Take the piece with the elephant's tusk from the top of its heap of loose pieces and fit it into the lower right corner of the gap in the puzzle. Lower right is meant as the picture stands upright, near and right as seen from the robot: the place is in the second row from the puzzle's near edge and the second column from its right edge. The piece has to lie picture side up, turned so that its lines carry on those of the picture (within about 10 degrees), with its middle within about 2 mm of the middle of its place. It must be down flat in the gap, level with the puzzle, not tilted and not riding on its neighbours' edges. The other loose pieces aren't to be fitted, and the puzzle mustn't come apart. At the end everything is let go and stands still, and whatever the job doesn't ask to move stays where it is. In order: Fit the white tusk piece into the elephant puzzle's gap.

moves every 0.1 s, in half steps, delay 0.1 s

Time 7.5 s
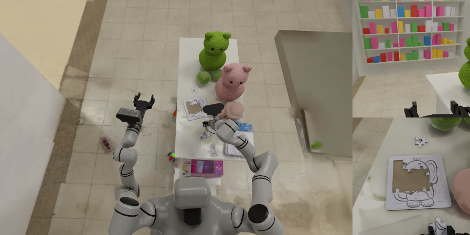C566 R544770360490589545597500522025e588718291 L462725376516526595598502483062e448746263

R470494569503498497500
R472492567
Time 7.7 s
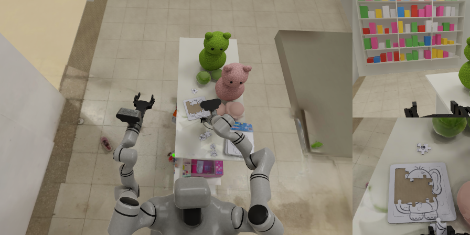C566 R541770366490589545597499523025e584715293 L462725376516526595598502483062e448746263

R473498556505498497500
R478504545
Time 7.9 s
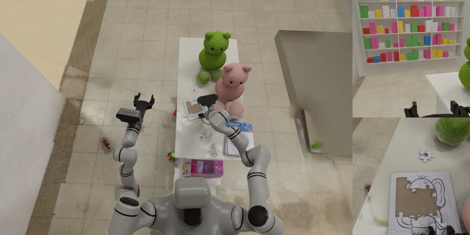C566 R539771372491589545597498523025e579712296 L462725376516526595598502483062e448746263

R482506535
R487502530504498499500
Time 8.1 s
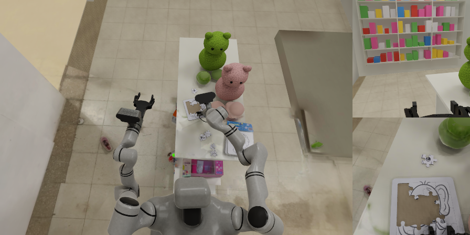C566 R537772375492589545597497523025e576711297 L462725376516526595598502483062e448746263

R488500526
R489498521
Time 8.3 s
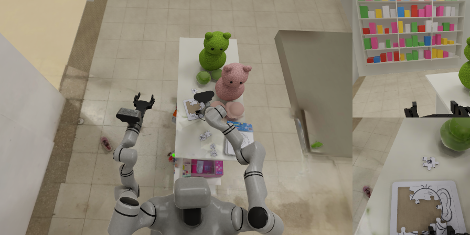C566 R536773378492589546597497524025e574709297 L462725376516526595598502483062e448746263

R490496519502498500500
R492496517
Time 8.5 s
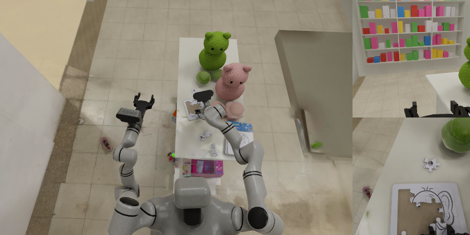C566 R536774379492589546597497524025e572709298 L462725376516526595598502483062e448746263

R493498514
R494504510
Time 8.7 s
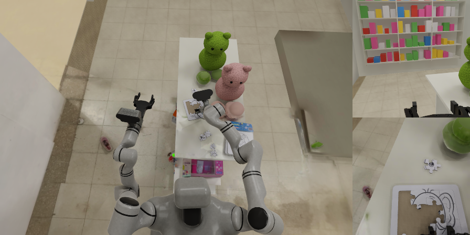C566 R535774380492589545597497524025e571708298 L462725376516526595598502483062e448746263

R496504507
R498500507
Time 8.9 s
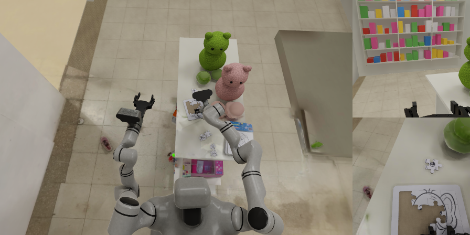C566 R534775380491589545597497524025e571708298 L462725376516526595598502483062e448746263

R501496506
R500494508
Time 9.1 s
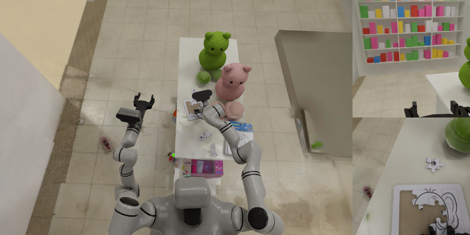C566 R534776380491589545597497524025e570708298 L462725376516526595598502483062e448746263

R500494508
R500492506
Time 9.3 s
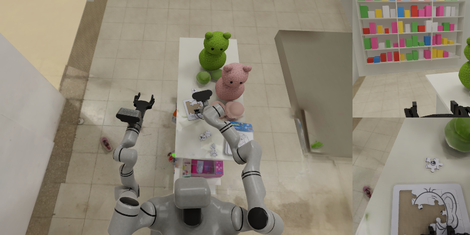C566 R535776380492589545597497524025e571709298 L462725376516526595598502483062e448746263

R498492507
R501494506
